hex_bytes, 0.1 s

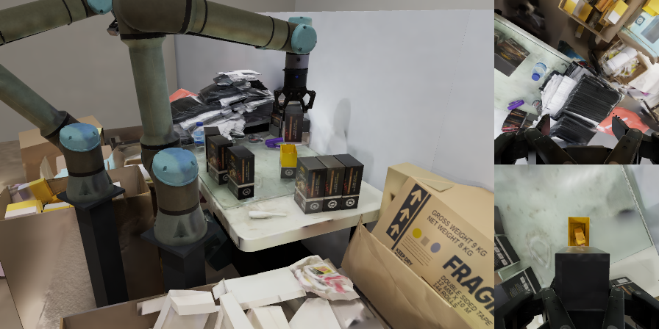R 163 323 1153, 0 100 0, 100 0 -2, 59. L -389 140 1401, 27 86 44, -83 -1 55, 87. Camera 569, 0 40 92, 100 -1 0

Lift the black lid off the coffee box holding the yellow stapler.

7C280B7ED800800800C977F87B88267FD82F7EB00C
